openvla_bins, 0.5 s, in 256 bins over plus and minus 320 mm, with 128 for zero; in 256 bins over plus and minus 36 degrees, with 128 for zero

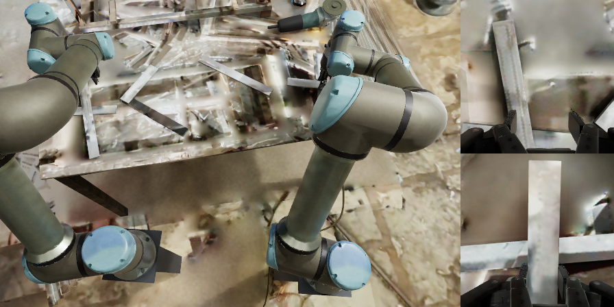R 356 -273 1164, -1 39 92, -12 91 -39, 36. L -537 -265 1110, -1 39 92, 99 -13 7, 64. Camera 1017, 1 -39 -92

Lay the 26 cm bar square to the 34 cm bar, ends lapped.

80 143 117 129 86 27 0 119 131 127 129 121 111 186
